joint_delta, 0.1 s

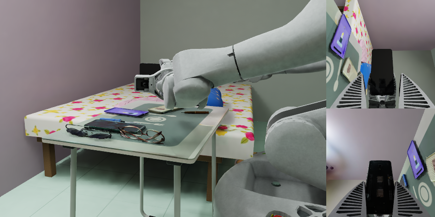R joints -64 7 14 -97 73 -56 16, 525 -5 140, 73 68 1, 1 0 -100, 67. L joints 45 38 15 -71 -99 56 -36, 516 77 140, 47 -88 -1, 0 -1 100, 84. Camera 187 941 235, 35 -92 -21, -93 -36 1

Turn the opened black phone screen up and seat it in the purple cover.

R498494497501504505499496 L500500500500500500500499
